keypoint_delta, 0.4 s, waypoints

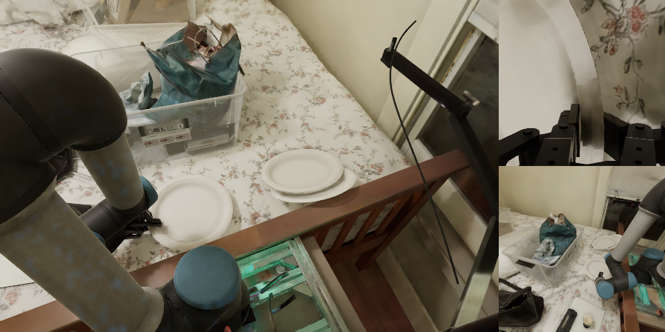R -276 837 411, 62 73 30, -65 69 -32, 8. Camera 881, 0 80 59, 100 0 0

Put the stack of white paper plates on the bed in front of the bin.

R500507500495505498505495502
